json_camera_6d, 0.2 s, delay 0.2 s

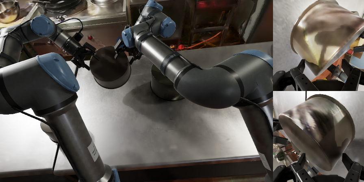R -73 -156 915, -51 74 44, 80 21 57, 88. L -219 -138 914, 73 58 37, 67 -48 -56, 88. Camera 827, -10 -62 -78
{"right": {"position": [-0.073, -0.156, 0.915], "rotation": [-0.327, -0.643, 0.693, 0.796, 0.207, 0.569], "gripper": 0.088}, "left": {"position": [-0.219, -0.138, 0.914], "rotation": [0.149, -0.657, 0.739, 0.672, -0.481, -0.563], "gripper": 0.088}}

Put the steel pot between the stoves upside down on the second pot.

{"right": {"position": [-0.063, -0.163, 0.903], "rotation": [-0.323, -0.614, 0.721, 0.794, 0.239, 0.559], "gripper": 0.088}, "left": {"position": [-0.201, -0.147, 0.906], "rotation": [0.163, -0.623, 0.765, 0.668, -0.501, -0.550], "gripper": 0.088}}
